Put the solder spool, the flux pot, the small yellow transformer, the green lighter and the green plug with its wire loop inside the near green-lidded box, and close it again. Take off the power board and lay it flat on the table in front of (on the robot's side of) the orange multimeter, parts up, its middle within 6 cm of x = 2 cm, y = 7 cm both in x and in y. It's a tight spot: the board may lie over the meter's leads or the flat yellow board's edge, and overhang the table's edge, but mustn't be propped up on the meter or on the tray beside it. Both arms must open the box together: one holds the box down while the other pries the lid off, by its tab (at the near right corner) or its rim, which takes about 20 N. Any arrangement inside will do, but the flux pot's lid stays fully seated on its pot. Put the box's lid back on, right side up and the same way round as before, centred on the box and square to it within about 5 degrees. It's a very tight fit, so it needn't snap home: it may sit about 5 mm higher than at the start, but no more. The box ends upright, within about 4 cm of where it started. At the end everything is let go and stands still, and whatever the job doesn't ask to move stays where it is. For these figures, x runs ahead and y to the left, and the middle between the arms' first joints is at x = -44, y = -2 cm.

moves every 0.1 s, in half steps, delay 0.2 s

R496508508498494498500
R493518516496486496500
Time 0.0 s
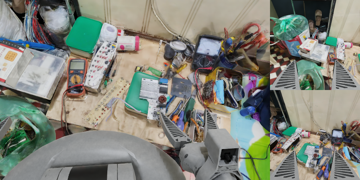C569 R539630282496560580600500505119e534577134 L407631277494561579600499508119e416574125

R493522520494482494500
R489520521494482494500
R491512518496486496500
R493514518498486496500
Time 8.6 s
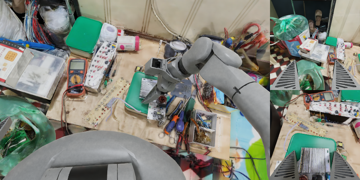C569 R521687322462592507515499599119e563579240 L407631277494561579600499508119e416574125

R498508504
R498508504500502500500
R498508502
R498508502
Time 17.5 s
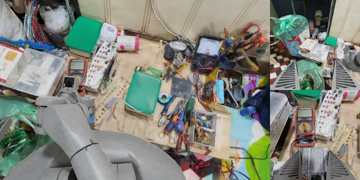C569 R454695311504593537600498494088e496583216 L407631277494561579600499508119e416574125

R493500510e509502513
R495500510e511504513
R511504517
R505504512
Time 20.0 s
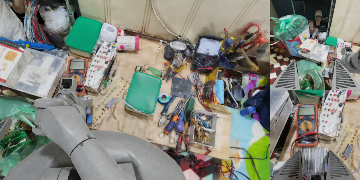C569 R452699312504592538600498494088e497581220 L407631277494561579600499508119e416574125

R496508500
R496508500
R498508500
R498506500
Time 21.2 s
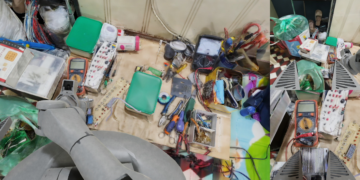C569 R452702312504592538600498494088e496579224 L407631277494561579600499508119e416574125

R502504496
R498502498500500500518
R498502498500500500518
R498500500500500500517
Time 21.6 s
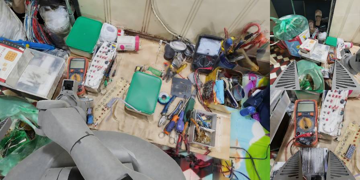C569 R452703312504592538600498494088e496579224 L407631277494561579600499508119e416574125

R500500500500500500505
hold
hold
R502502496
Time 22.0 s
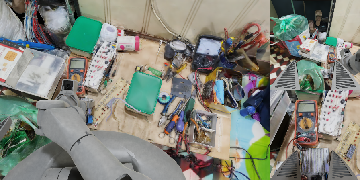C569 R452702312504592538600498494104e496579224 L407631277494561579600499508119e416574125

R500490496
R502480496
R502474496
R502480492
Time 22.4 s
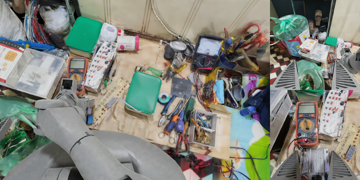C569 R452700313504592539600498494105e496580223 L407631277494561579600499508119e416574125

R502480492498498500500
R502476492498496500500
R504474494500494500500e527524485
R504474492e527522485
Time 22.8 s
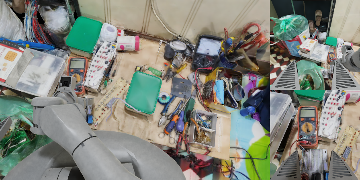C569 R452695313504592539600498495105e499584220 L407631277494561579600499508119e416574125

R508478496500496500500
R506478494502488500500
R509478490502482500500
R513478487502478500500
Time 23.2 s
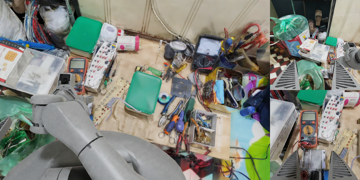C569 R452689313502592540600499499105e504587218 L407631277494561579600499508119e416574125

R513478489502478500500
R513478487502478500475e527518480
R515478487502476500475e527518478
R515482485502476502489
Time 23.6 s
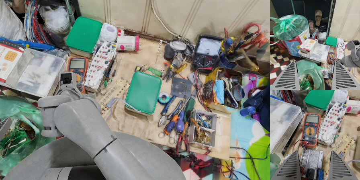C569 R455684312496591542599499513098e511592215 L407631277494561579600499508119e416574125

R515488489502482500500
R517490491502482500469 L500500500500500500460
R511490487502478502469 L500500500500500500460
R519490489502480500485e542512496 L500500500500500500460
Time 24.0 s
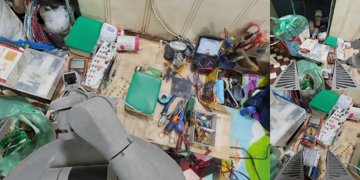C569 R457680311490590542597499525079e516595213 L407631277494561579600499508119e416574125

R519490489502482500500e538508498 L500500500500500500478
R512494493502488500500 L500500500500500500486
R514496495502488498500
R511496491502484498500
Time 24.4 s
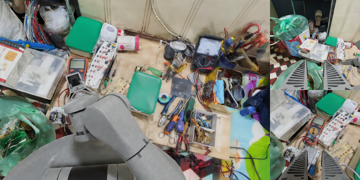C569 R460678309482589542592500538046e525597213 L407631277494561579600499508054e416574125

R512494495502484500500
R512494497502486500500
R510494497502488500500e551496521
R508494494502490500500e549494523
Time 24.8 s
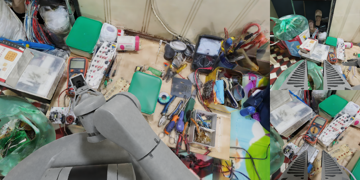C569 R462677308479588541588499547046e532597214 L407631277494561579600499508052e416574125

R518490509504492498500
R512492505504490500500
R504494498502490500500
R508496500502490500500
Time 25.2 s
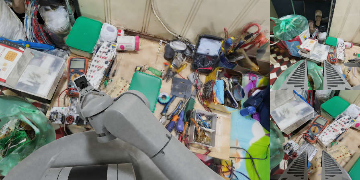C569 R464676307476588541585499552046e539597217 L407631277494561579600499508052e416574125

R508494498502490500500e541488520
R510496501502490500500e545486521
R514492507504492500500
R510492503504490500500 Le490498499
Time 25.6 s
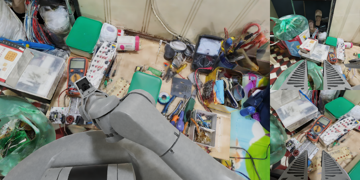C569 R465676305472588539581499559046e546596219 L407631277494561579600499508052e416574125

R508496498502490500500 Le490498499
R506496502502492500500
R502496502e517490513
Re512494509
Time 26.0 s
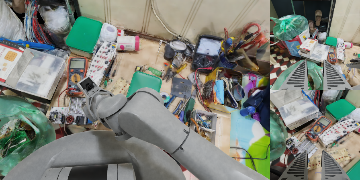C569 R467675305470587539577499564046e552594222 L407631277494561579600499508052e415574125

R502496504
hold
hold
hold
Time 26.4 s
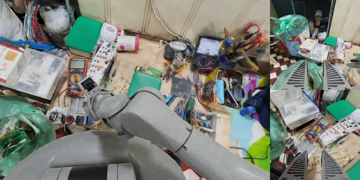C569 R468675306469587539576498565046e554593223 L407631277494561579600499508052e415574125

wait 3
R502502504e500500500
R507508514500504504500e504500498
R518516529502508508500e512498497
R533522546503510510500e522496493
R549528555503510512500e529496492
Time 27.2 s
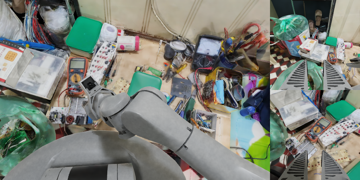C569 R468675307468586539577500564046e555593223 L407631277494561579600499508052e414574125

R562528566507508514500e533494490
R576526572511506515500e539492486
R588520571513502515500e541490484
R599512564515496513500e543488484
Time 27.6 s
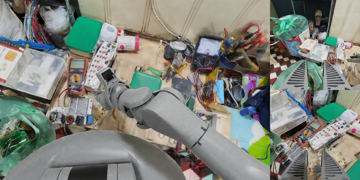C569 R475679317462582544580504560046e560592221 L407631277494561579600499508052e414574125

R605508548518488509500e545486483
R611506528518482505500e547484483
R614504504516476501500e547482483
R613504480514470497500e545480483
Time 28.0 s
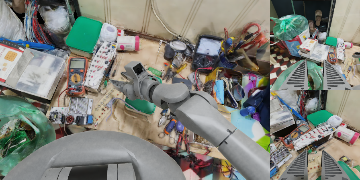C569 R491681330453572551577505564046e568589219 L407631277494561579600499508052e414574125

R611508454510464495500e541480482
R610514432507462490500e539480484
R607516416503462488500e537478484
R599518405499464488500e533480486
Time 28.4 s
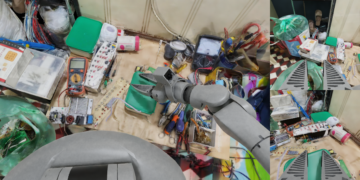C569 R515681325441567545558497581046e577585215 L407631277494561579600499508052e414574125

R593518407497468488500e527482489
R581516416495472488500e521486491
R564514433495478490500e514490495
R538510458496488494500e508494496
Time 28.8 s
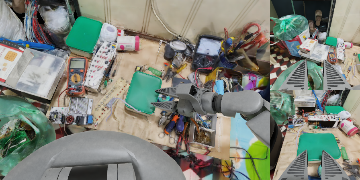C569 R533683308437572529536494593046e583581213 L407631277494561579600499508052e414574125

R519506481e504498498
R507504490
R504502494
R502502494
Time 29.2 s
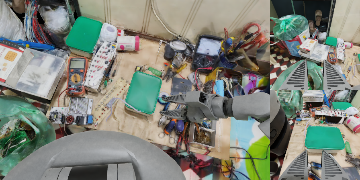C569 R539684301438575523529494596046e585580212 L407631277494561579600499508052e414574125

R502502496
R504504496
R504504496
hold
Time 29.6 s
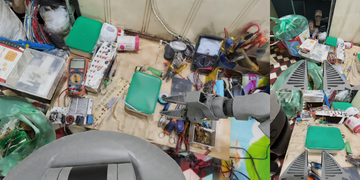C569 R539684301438575523529494596046e585580212 L407631277494561579600499508052e414574125

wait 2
L506506504500500498500e500504504
L523520513498502492500e497514514
L552536529499506484500e496530532
L580554545497510478500e495544548
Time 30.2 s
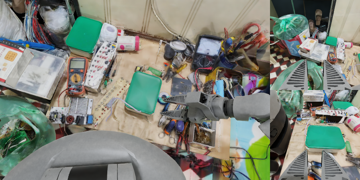C569 R540685301438575523529495596046e585580212 L408632277495561579600497508052e414575126

L605566558498512472500e492556566
L626570569496514468500e489562582
L640568576496518468500e488564598
L654560581494522466500e488562611
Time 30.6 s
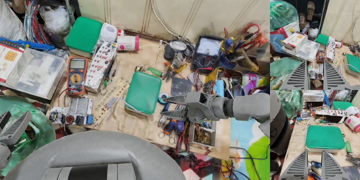C569 R540685301438575523529495596046e585580212 L425644286511562578598480502052e413583136

L662552581492524465500e487556623
L664542579492524467500e486548633
L656534573490526469500e486536639
L642526568489524473500e484524643
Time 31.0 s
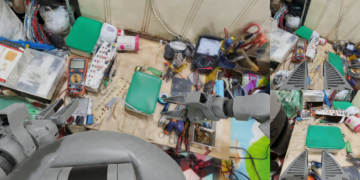C569 R540685301438575523529495596046e585580212 L458657300538560570589456490052e411595157

L627516563489524479500e486512643
L603512560487522483500e486500641
L583506555487520485500e486490633
L565502548489516489500e489482622
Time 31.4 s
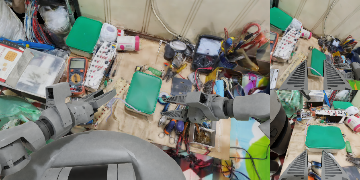C569 R540685301438575523529495596046e585580212 L487664311560557557577439481052e408599184

L546500543488514493500e490476606
L528498540490510495500e491474592
L518494535492508498500e492474574
L509496527494506498500e495478554
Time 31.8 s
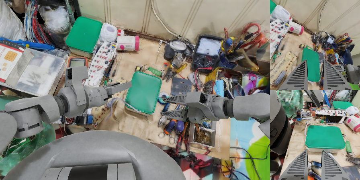C569 R540685301438575523529495596046e585580212 L500665319570556545569431479052e406596206

L503496516e496486532
L504496504e497494514
L504498500
hold
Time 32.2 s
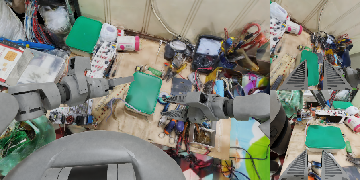C569 R540685301438575523529495596046e585580212 L501665323572557541568429480052e405593215

hold
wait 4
R498508502 L500512498
R498514502 L502524498
R494514504 L498532502
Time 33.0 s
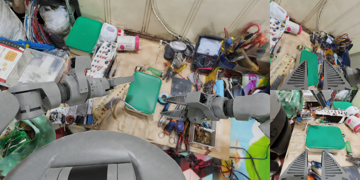C569 R540685301438575523529495596046e585580212 L502665323572557540567429479052e405592216

R494516502 L498530504
R494516502 L498530504
R494516504 L498530502
R494512504 L498524502
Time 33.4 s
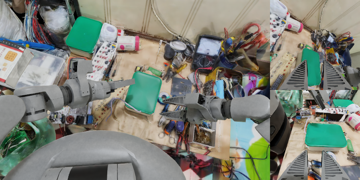C569 R540689301438575523529495596046e582582213 L502671323572557540567429479052e406592217

R494504504 L500524502
R496500502 L502526504
L500530502
L500530504
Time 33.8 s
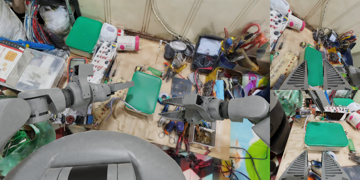C569 R539691301438575523529495596046e580583215 L502676323572557540567429479052e406591219

L500530502
L502528504
L500522502
R496508502 L504520502
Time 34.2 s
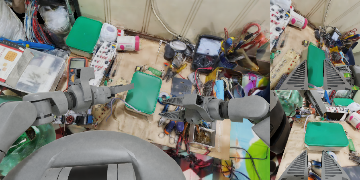C569 R539691301438575523529495596046e580584215 L502682322572557540567429479052e408590221

R494518502 L510524501
R492518504 L510522501
R490514505e473510520 L510516501
R488514505 L510514499
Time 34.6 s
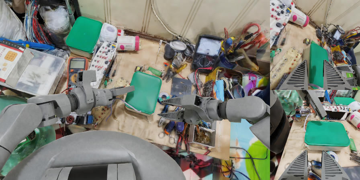C569 R539693301438575523529495596046e577585216 L503687322572557540567429480052e410590224

R486510507 L512510499
R486506507e485504515 L512504499
R484502507 L514500497
R486500507 L514500495
